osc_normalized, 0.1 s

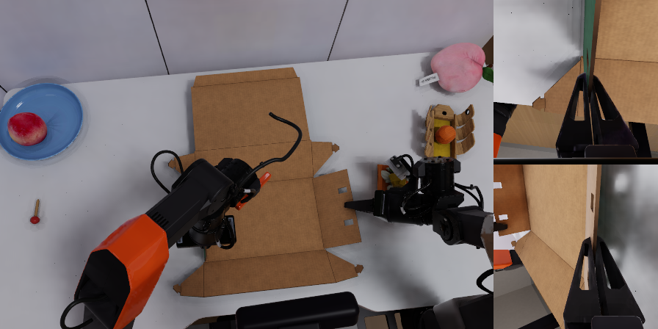R 258 -189 42, 29 80 -52, -1 -54 -84, 2. L 205 116 73, -16 12 -98, -1 -99 -12, 3. Camera 74 50 870, 34 -4 -94, -11 -99 0

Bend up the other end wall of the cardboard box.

[0.005, -0.002, 0.000, -0.005, 0.000, -0.005, 1.00, 0.000, 0.000, 0.000, 0.000, 0.000, 0.000, 1.00]
